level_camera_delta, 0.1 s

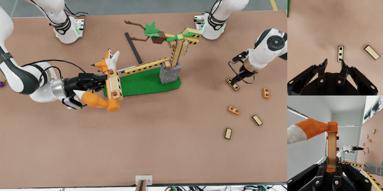R -161 620 296, 96 -27 7, 27 96 -5, 31. L 541 949 435, 2 100 -3, 85 0 53, 55. Camera 1046, -2 94 34, 100 2 0

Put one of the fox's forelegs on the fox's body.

R500500500500500500469 L513514502501503502499
